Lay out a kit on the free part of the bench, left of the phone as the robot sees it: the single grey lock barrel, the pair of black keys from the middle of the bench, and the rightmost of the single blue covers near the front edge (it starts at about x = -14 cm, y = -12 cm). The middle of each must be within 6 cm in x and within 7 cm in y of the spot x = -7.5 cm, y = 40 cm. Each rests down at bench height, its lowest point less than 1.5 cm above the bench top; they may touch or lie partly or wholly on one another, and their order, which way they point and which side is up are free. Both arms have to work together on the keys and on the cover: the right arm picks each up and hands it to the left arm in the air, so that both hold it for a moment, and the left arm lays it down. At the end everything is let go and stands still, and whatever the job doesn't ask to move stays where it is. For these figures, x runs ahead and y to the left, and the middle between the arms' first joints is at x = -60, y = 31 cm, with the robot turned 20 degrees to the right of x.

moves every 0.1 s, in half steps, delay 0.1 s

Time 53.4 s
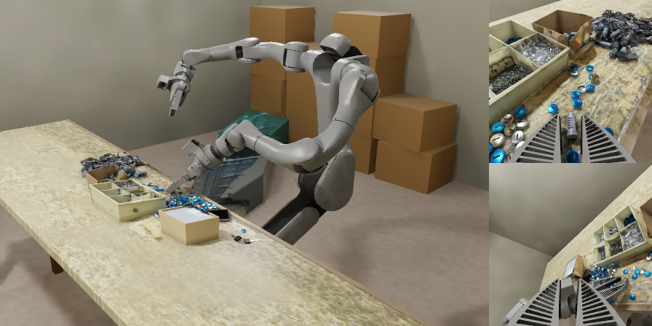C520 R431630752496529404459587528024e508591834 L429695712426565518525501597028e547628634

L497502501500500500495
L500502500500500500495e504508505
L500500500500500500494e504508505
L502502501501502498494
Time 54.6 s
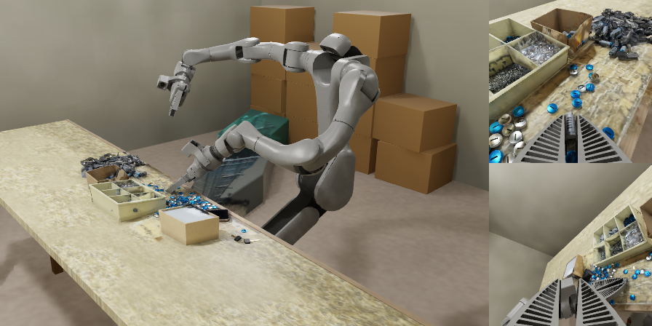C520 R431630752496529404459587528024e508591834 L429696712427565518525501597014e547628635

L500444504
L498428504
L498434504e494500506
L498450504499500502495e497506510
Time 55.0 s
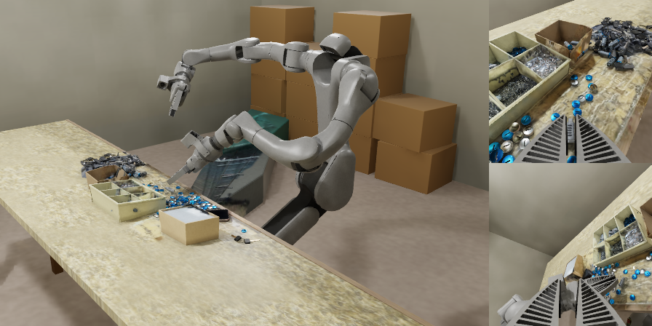C520 R431630752496529404459587528024e508591834 L429685712426565518524501597011e546627634

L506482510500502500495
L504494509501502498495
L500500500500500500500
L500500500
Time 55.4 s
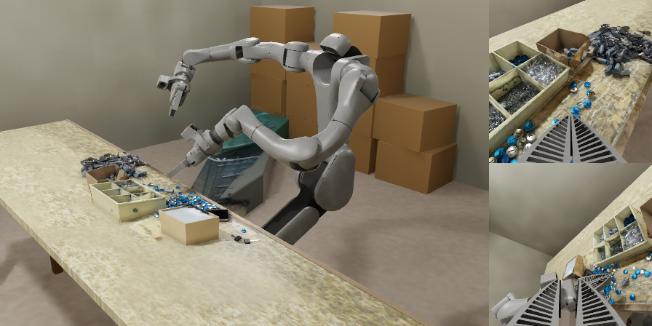C520 R431630752496529404459587528024e508591834 L429681712427565518525501597000e546627635

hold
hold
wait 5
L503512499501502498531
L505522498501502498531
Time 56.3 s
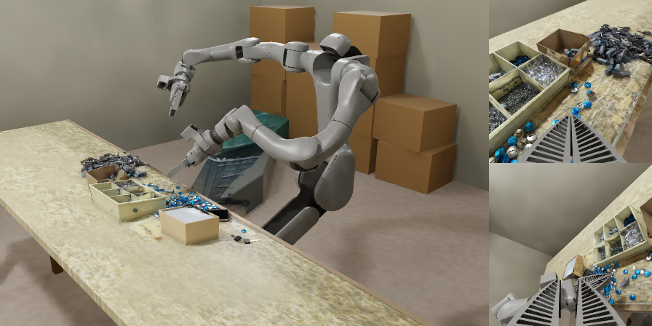C520 R431630752496529404459587528024e508591834 L429681712426565518525501597005e546627635

L506526497501502498521
L505520498
L504516497
L503516499
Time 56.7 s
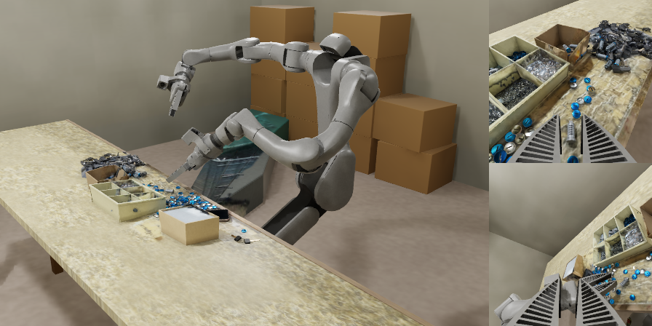C520 R431630752496529404459587528024e508591834 L430685712427565519526501597029e547628634

L504516497e509514505
L504516497e511516506
L508518502
L508516502499502497500
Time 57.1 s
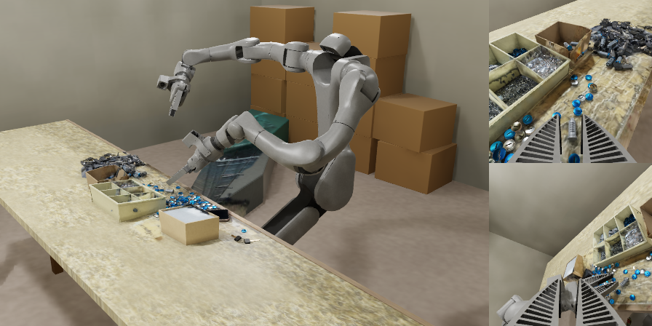C520 R431630752496529404459587528024e508591834 L430687712427565519526501597029e549630635

L504512500
L503508499
L501508498
L501506498
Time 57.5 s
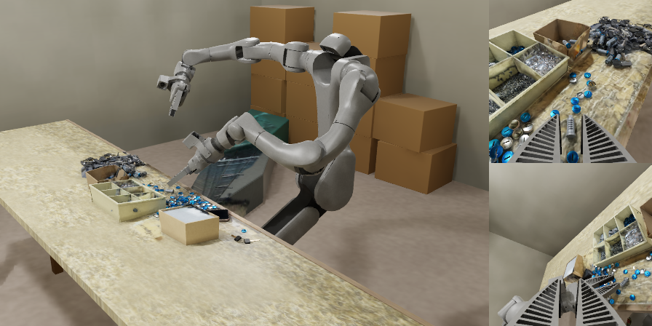C520 R431630752496529404459587528024e508591834 L431688712427565519526501597029e549630635

L503506499
L503504499
L503504499
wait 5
L497506501
L495512502
L492516502
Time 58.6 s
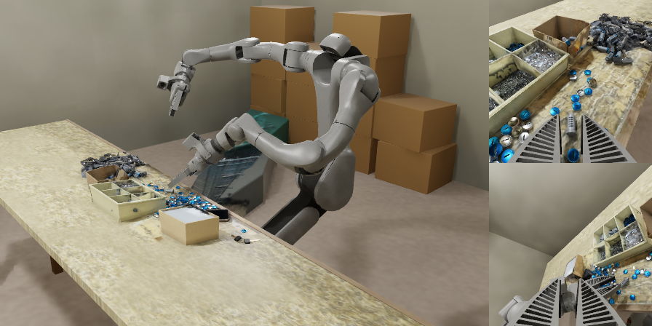C520 R431630752496529404459587528024e508591834 L431690711428566519527501596029e549630635

L488512505
L488510505
L489506503
L492500502
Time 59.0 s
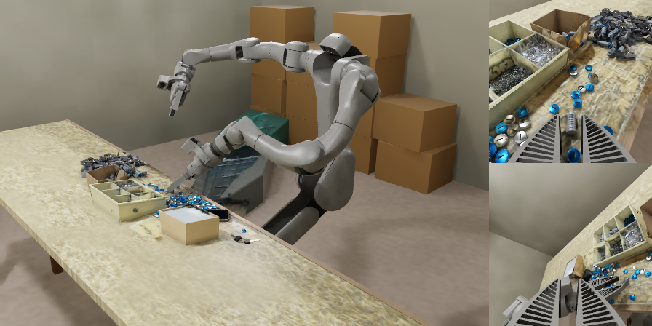C520 R431630752496529404459587528024e508591834 L430694712428567519527501596029e549631636

L491500504e502510508
L491502504e504510509
L497506505
L496504503
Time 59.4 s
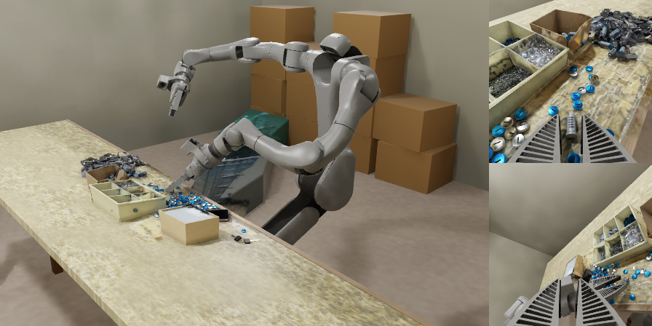C520 R431630752496529404459587528024e508591834 L429695712427566519526501596029e549632637

L495502502
L496500503502498501495
L496498503502498501495
L496496503501498503492
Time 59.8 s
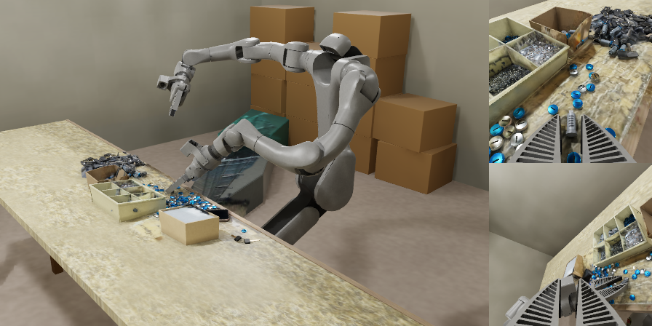C520 R431630752496529404459587528024e508591834 L429696712428566519526501596028e549632637

L496494500501498503492
L497496501502500501492
L496494503502500501492
L497494501501500503493
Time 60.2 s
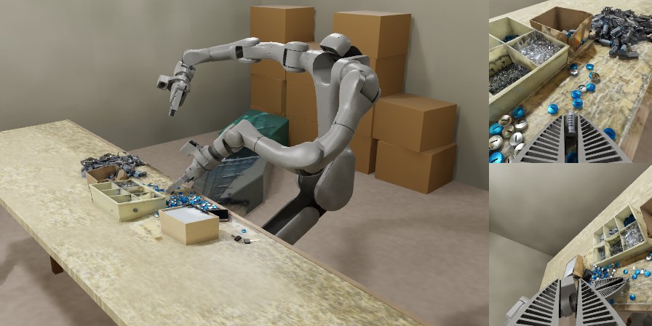C520 R431630752496529404459587528024e508591834 L429696712428566519526501597015e549632638

L497494501499500502494
L500498500500500500495
L500502500500500500506
hold
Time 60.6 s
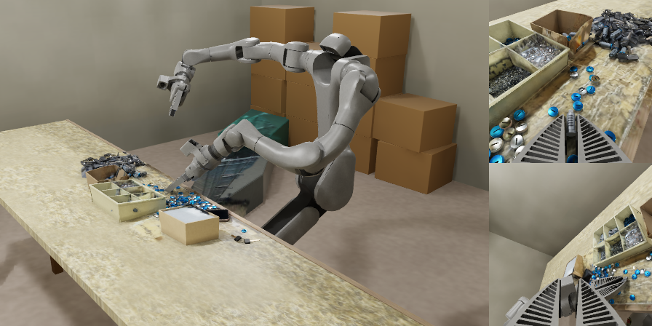C520 R431630752496529404459587528024e508591834 L428695712427565519526501597014e549632637

hold
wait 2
L500486500
L500470500
L500444500
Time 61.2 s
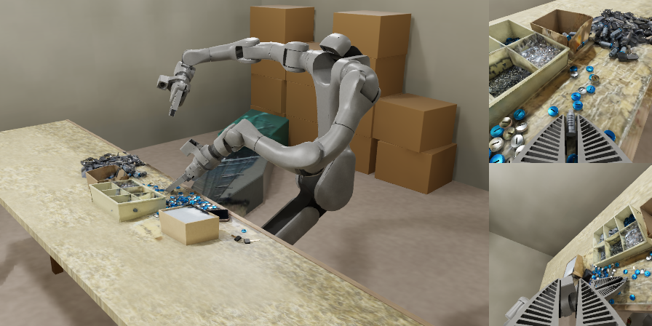C520 R431630752496529404459587528024e508591834 L428694712427566519526501597014e549632637

L499426502
L498434504
L500450504e492500510
L501472503e497504510
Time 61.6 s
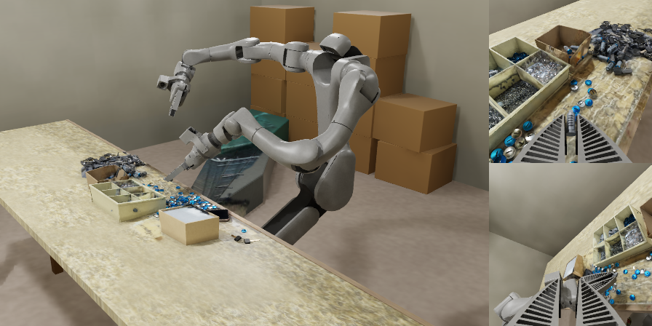C520 R431630752496529404459587528024e508591834 L428683712427566518525501597014e547630637

L503492506
L503500504
hold
hold
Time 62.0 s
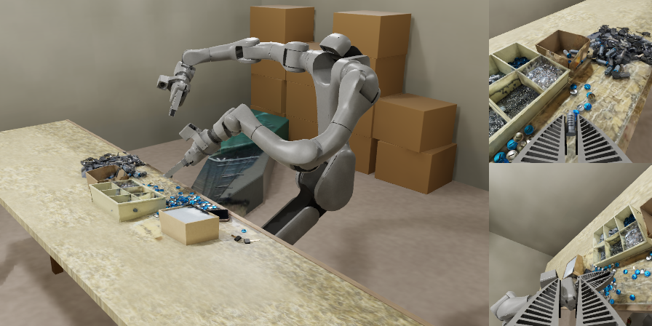C520 R431630752496529404459587528024e508591834 L428681712427565519526501597014e547631638

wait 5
L512498491
L524498481
L541500463500504500500
L554500452
L554502447498504499500
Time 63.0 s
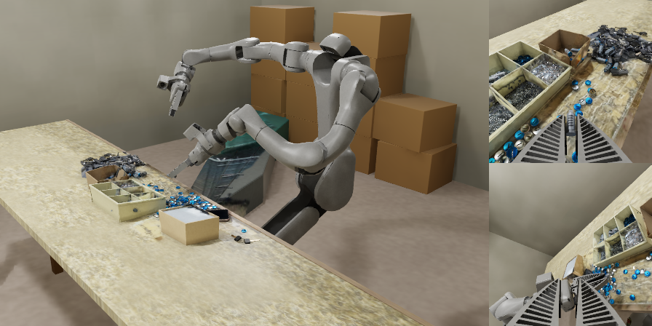C520 R431630752496529404459587528024e508591834 L433679708427565520527500596014e552632633

L552508447
L550510443498504499500
L553512440499506497500e561476438
L536512460e541474454
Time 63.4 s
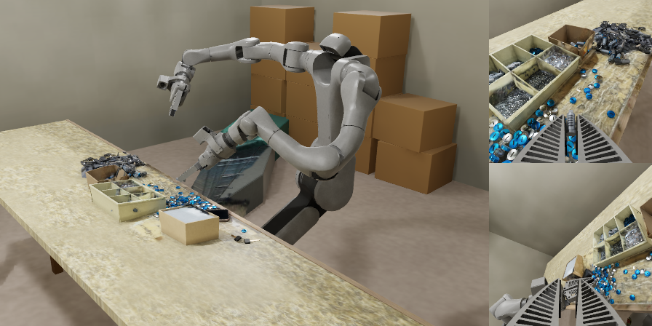C520 R431630752496529404459587528024e508591834 L442679699427565522529501596014e561632625

L529506455
L538504452502504501500
L546508441
L529508455
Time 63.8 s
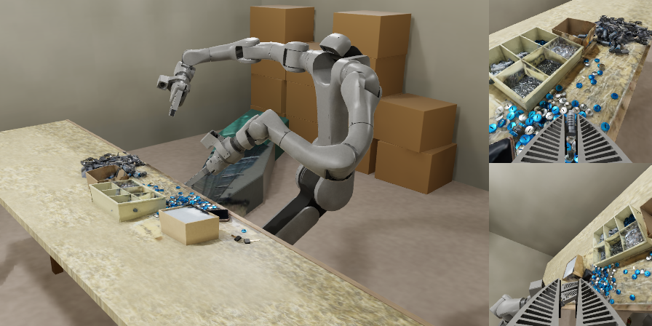C520 R431630752496529404459587528024e508591834 L451681689429566525533500595014e572626615

L531508456497502501500
L537504449
L545508435499504502500
L530508457
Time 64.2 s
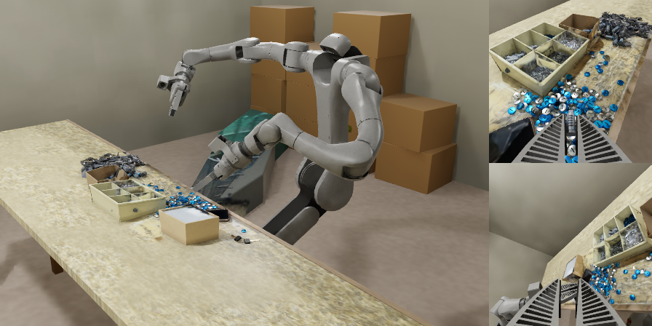C520 R431630752496529404459587528024e508591834 L458681680429566526535500594014e583620609

L532510454
L537506449500502500500
L546510436498504499500
L533510457
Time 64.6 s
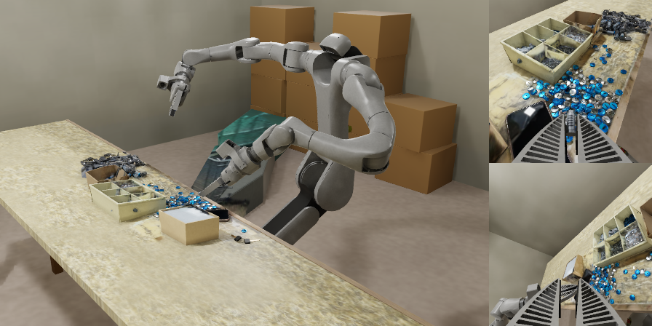C520 R431630752496529404459587528024e508591834 L465682670430565528536500593014e595612605

L533510457497502501500e546466495
L539506450499504502500e556456499
L555520446
L543524464500504496500
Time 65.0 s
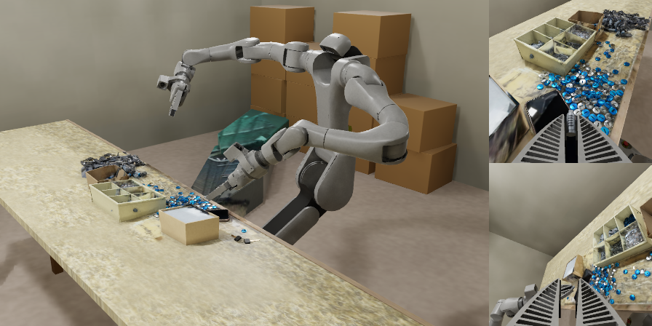C520 R431630752496529404459587528024e508591834 L471681661429564529538501592014e605602603

L540522460e536466506
L541510450500504500500e544464511
L561532447500504496500
L557546472502504492500
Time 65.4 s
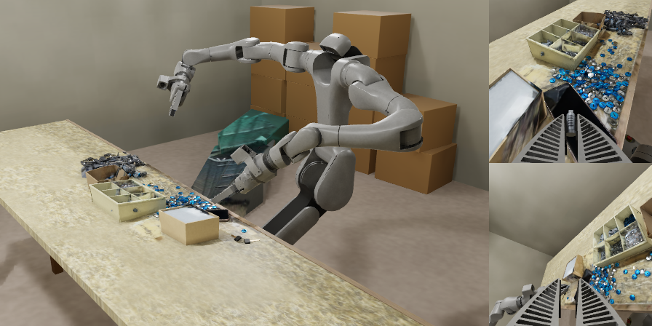C520 R431630752496529404459587528024e508591834 L477680650429563530540503591014e614594604

L554550473502502492500e546542512
L543532455501504498500e558558518
L537526458
L525538471
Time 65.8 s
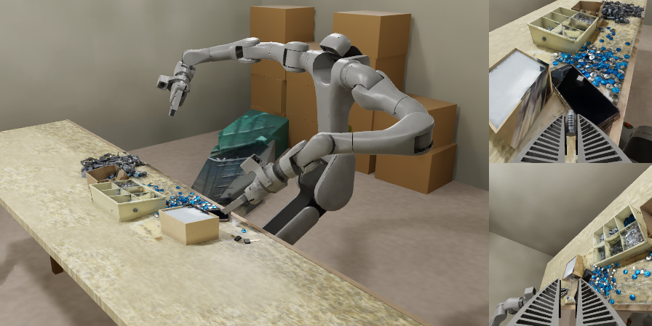C520 R431630752496529404459587528024e508591834 L486686643431565532543502590014e622598607

L514546474
L506542481e505540507
L500532488e506546510
L494514494
